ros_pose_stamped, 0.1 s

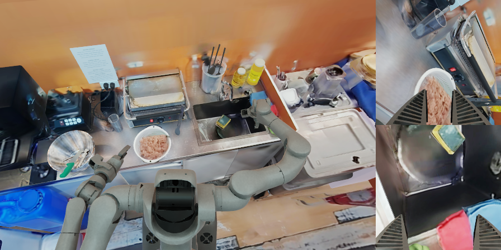R 609 -490 244, 34 -23 -91, 94 7 34, 118. L 306 286 373, 79 -20 -57, 43 -47 77, 42. Camera -161 -30 1450, 51 -1 -86, 1 -100 2
right_pose: {position: {x: 0.6089, y: -0.4904, z: 0.2437}, orientation: {x: 0.681, y: 0.701, z: 0.040, w: 0.207}}
right_gripper: {position: 0.1181}
left_pose: {position: {x: 0.3061, y: 0.2864, z: 0.3727}, orientation: {x: 0.786, y: 0.410, z: 0.344, w: 0.309}}
left_gripper: {position: 0.0420}

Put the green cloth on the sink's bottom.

right_pose: {position: {x: 0.5945, y: -0.5186, z: 0.2475}, orientation: {x: 0.662, y: 0.723, z: 0.005, w: 0.195}}
right_gripper: {position: 0.1196}
left_pose: {position: {x: 0.3062, y: 0.2864, z: 0.3730}, orientation: {x: 0.786, y: 0.409, z: 0.344, w: 0.309}}
left_gripper: {position: 0.0439}
